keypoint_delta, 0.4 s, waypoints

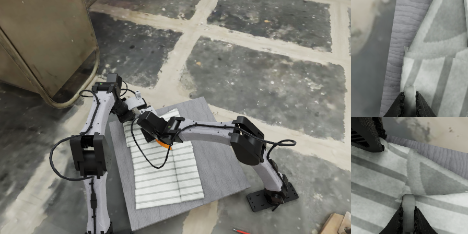R -114 840 502, -39 72 58, 84 1 55, 11. L -192 840 548, 30 94 14, 46 -2 -89, 12. Camera 939, 0 83 55, 100 0 0

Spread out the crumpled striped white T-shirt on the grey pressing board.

R543418505480483500460490487 L500500500495500510505500490
